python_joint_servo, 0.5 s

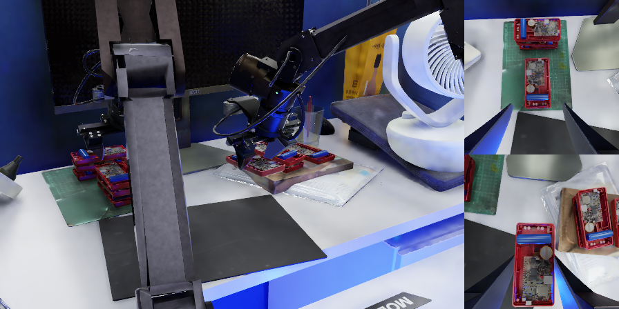R joints 39 115 90 -42 15 30, 399 -47 89, 44 3 -90, 8 -100 1, 60. L joints -16 124 108 -43 -7 -11, 527 175 112, 51 -2 -86, -4 -100 -1, 80. Camera -327 438 427, 81 -48 -35, -51 -86 -1
right.servo_j([0.675, 2.003, 1.572, -0.725, 0.256, 0.526])
right.gripper.move(0.060)
left.servo_j([-0.276, 2.160, 1.890, -0.757, -0.125, -0.199])
left.gripper.move(0.080)

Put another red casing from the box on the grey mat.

right.servo_j([0.953, 2.246, 1.790, -0.765, 0.401, 0.809])
right.gripper.move(0.047)
left.servo_j([-0.277, 2.150, 1.889, -0.762, -0.128, -0.219])
